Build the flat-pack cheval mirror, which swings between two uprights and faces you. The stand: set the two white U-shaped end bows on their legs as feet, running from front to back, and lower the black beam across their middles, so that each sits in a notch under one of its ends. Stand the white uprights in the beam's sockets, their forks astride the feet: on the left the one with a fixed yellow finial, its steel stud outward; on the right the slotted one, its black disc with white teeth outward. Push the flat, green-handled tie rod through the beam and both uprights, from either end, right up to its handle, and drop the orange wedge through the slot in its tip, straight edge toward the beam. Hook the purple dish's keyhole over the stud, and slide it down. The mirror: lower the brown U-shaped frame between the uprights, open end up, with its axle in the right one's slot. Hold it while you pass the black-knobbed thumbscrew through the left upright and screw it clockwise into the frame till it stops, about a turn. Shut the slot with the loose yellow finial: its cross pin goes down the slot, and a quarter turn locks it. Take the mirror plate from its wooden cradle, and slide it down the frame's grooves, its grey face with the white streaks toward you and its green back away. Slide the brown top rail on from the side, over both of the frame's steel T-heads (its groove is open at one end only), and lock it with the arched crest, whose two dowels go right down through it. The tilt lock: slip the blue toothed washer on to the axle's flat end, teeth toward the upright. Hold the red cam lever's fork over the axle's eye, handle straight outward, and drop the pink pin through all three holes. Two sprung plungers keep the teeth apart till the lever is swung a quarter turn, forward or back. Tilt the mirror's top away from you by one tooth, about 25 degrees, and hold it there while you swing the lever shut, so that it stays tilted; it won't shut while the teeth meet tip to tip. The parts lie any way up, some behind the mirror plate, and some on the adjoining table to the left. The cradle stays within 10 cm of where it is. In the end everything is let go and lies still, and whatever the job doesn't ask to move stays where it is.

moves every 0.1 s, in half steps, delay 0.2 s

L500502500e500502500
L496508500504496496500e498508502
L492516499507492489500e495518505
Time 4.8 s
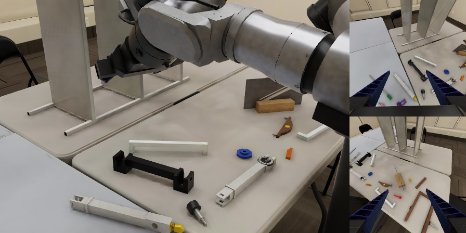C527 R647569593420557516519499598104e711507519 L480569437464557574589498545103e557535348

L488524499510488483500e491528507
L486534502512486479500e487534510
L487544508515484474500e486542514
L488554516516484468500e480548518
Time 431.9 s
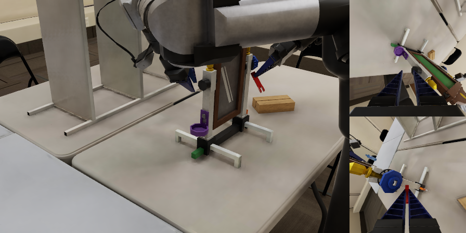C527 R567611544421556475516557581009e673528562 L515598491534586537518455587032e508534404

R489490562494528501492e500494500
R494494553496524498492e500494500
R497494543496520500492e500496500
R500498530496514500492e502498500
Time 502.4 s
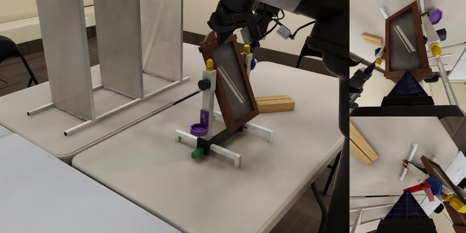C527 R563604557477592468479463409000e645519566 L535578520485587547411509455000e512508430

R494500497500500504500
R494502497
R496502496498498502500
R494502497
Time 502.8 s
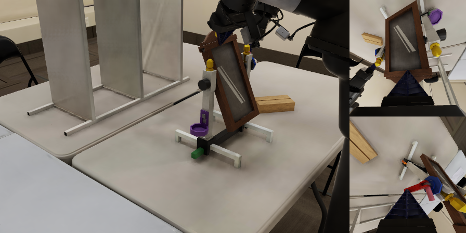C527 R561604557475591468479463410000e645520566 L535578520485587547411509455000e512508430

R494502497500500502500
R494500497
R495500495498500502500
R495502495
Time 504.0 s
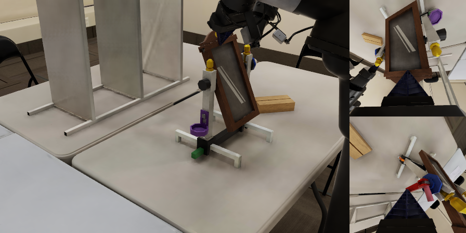C527 R558605555471590467482461410000e644521566 L535578520485587547411509455000e512508430

hold
R500500496
R497500494 L502498500
R504492502 L502498498
R509482509 L504498498
R514476513 L504496498
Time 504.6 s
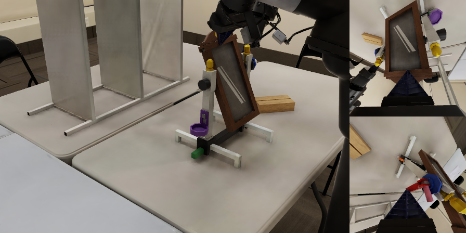C527 R558605554471589466483460410000e644521566 L535578520485587547411509455000e512508430

R512476515 L504496498
R509486509 L502496500
R505484507500500500517 L502496500
R507476509500500500517 L502496500
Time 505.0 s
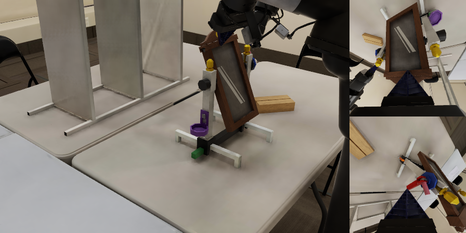C527 R560601556471589466483460410000e646519566 L535578520485587547411509455000e512508430

R508470513502500500512 L502496498
R507474511 L502496498
R507474509500500500518 L502496498
R509472511500500500518 L502496500
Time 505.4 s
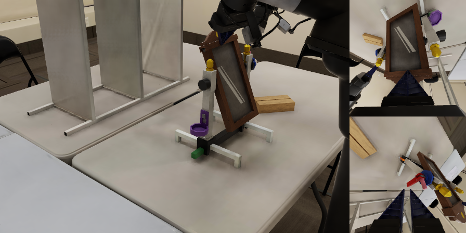C527 R561597558471590466483460410016e648518566 L536577520485587547411509455000e513508429

R507472511500500500509 L502496500
R507472511 L502496500
R507472511500500500518 L505494495
R507472511502500500518 L509494493
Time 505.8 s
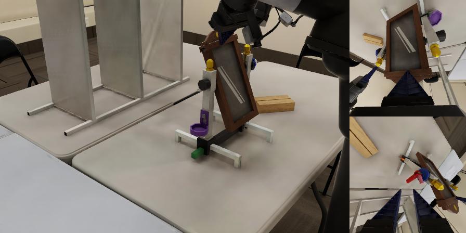C527 R562591560471589466483460410034e649516566 L536577520485587547411509455000e513507429

R507472511502500500509 L509492493
R509472511 L507492493
R505482507 L507482493500500500514
R502494504 L509474491500500500512
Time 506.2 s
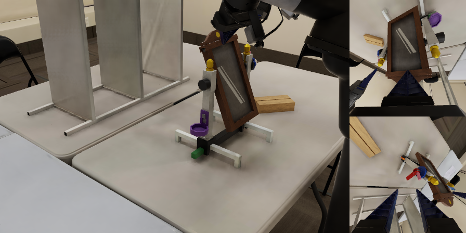C527 R564586561471590466484461410051e650514565 L537576518485587547411509455000e513507429

L507470491502500500508
L503482494
L502482496500500500520
L503478494500500500520
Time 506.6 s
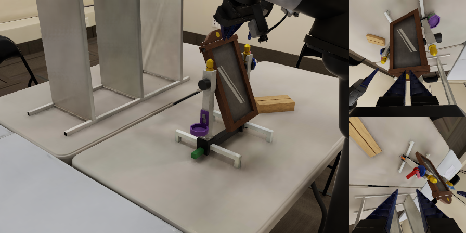C527 R564585562471590466483461410051e651513565 L538572517485587547411510455012e513505427

L502474496502500502511
L502478496
L504480496
L502482496
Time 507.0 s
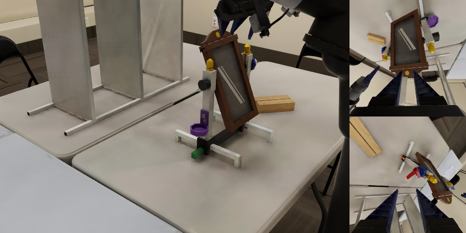C527 R564585562471590466483461410051e651513565 L539569515485587547411510454031e514503426

L502484496
L502486498500500500520
L502486498500500500520
L500486498500500500510
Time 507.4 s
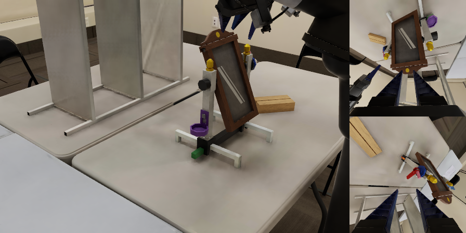C527 R564585562471590466483461410051e651513565 L539566514485587547411510455036e514501425

L500486498
L500488498
L500488498
L500490498
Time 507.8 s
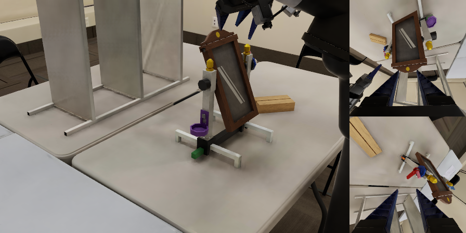C527 R564585562471590466483461410051e651513565 L539564514485587547411510455051e514500425

L500490498
L500490498
L500488498
L500488500
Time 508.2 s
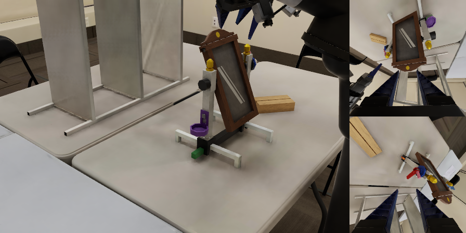C527 R564585562471590466483461410051e651513565 L540562513485587547411509455051e514500424

L500488500
L500490498
L500490498
L502490498
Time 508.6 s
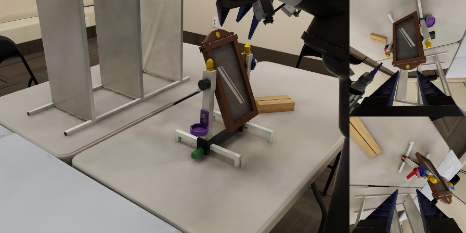C527 R564585562471590466483461410051e651513565 L540561513485587547411509455051e515499424

L500492500
L500494500
hold
hold
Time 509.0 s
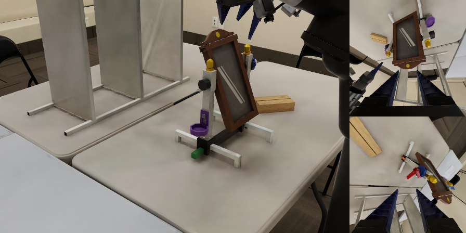C527 R564585562471590466483461410051e651513565 L540560513485587547411509455051e515499423

hold
hold
hold
hold
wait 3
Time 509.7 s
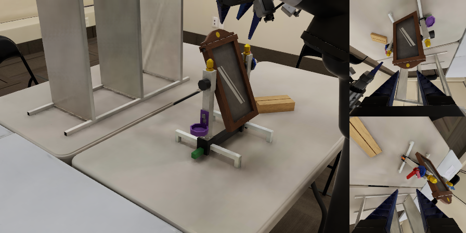C527 R564585562471590466483461410051e651513565 L540559513485587547411509455051e515499423

hold
hold
hold
hold
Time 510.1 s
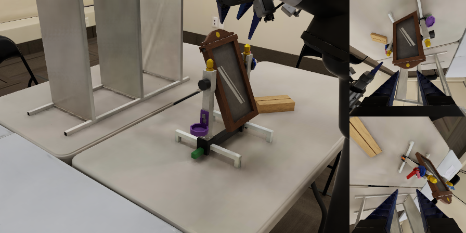C527 R564585562471590466483461410051e651513565 L540559513485587547411509455051e515499423

hold
hold
hold
hold
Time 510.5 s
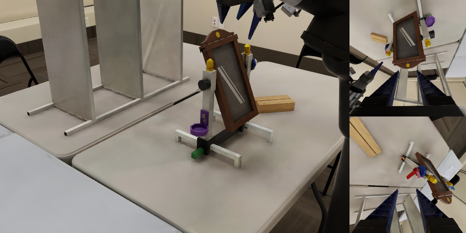C527 R564585562471590466483461410051e651513565 L540559513485587547411509455051e515499423

done
